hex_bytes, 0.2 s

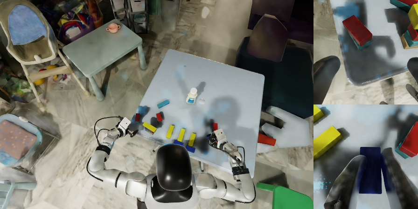R 315 957 295, -30 71 64, 91 1 41, 26. L -152 960 369, 50 65 57, 75 0 -66, 77. Camera 1019, 0 88 47, 100 0 0

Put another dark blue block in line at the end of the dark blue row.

74A68C7C9A7481158EFFF800800800800800800000
